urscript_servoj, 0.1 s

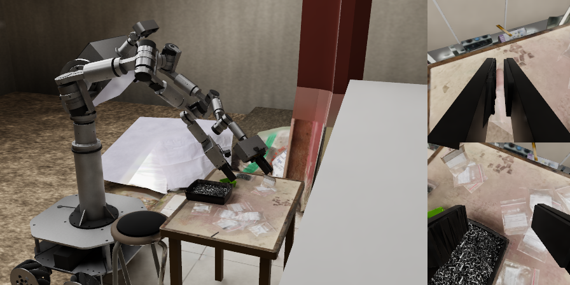R joints 64 69 -53 -78 72 31 74, 552 -157 134, 52 26 -81, 46 -89 1, 72. L joints -21 78 -7 -47 -18 41 -68, 667 11 94, 72 -32 -61, -40 -92 0, 8. Camera 1024 -1686 848, -31 89 -34, 94 33 0
servoj([1.1173, 1.2094, -0.9257, -1.3604, 1.2625, 0.5356, 1.2920]) # right
rq_move(1) # right
servoj([-0.3695, 1.3536, -0.1206, -0.8279, -0.3126, 0.7194, -1.1864]) # left
rq_move(226) # left

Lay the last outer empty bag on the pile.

servoj([1.1171, 1.2126, -0.9231, -1.3602, 1.2641, 0.5346, 1.2908]) # right
rq_move(0) # right
servoj([-0.3607, 1.3894, -0.1083, -0.7823, -0.2923, 0.7035, -1.2151]) # left
rq_move(255) # left
